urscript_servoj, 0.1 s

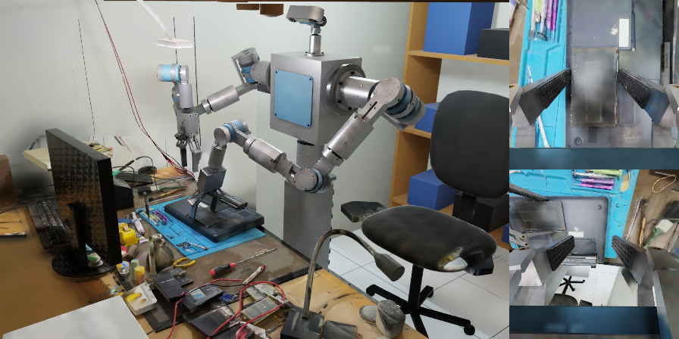R joints 155 -71 -117 -97 61 143 43, 357 -277 174, 0 0 -100, 12 -99 0, 65. L joints -122 -109 157 -78 -29 84 8, 387 -130 46, 2 -40 -91, -99 -12 3, 79. Camera 1094 1239 773, -53 -78 -34, -83 56 0
servoj([2.7105, -1.2366, -2.0334, -1.7014, 1.0645, 2.4944, 0.7451]) # right
rq_move(77) # right
servoj([-2.1371, -1.9076, 2.7406, -1.3611, -0.5077, 1.4627, 0.1431]) # left
rq_move(40) # left

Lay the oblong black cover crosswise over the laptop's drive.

servoj([2.7091, -1.2383, -2.0362, -1.7034, 1.0613, 2.4887, 0.7449]) # right
rq_move(74) # right
servoj([-2.1293, -1.9010, 2.7407, -1.3671, -0.5040, 1.4517, 0.1451]) # left
rq_move(59) # left
